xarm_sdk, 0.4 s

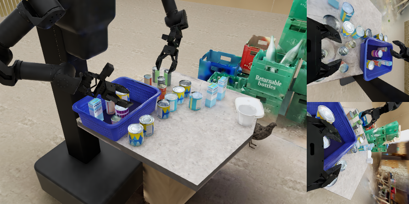R 220 -2 161, 54 65 -52, 74 -67 -6, 90. L 165 369 130, 0 -59 -81, -100 1 0, 69. Camera 873 -823 865, -45 69 -57, 84 55 0
right.set_servo_cartesian([219.8, -1.7, 160.8, -173.2, -58.1, 42.3])
right.set_gripper_position(810)
left.set_servo_cartesian([164.8, 368.7, 129.5, -180.0, -36.0, -90.3])
left.set_gripper_position(618)

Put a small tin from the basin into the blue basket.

right.set_servo_cartesian([155.3, -85.8, 155.3, -162.5, -54.7, 5.1])
right.set_gripper_position(809)
left.set_servo_cartesian([164.9, 368.7, 129.6, -180.0, -36.0, -90.3])
left.set_gripper_position(623)
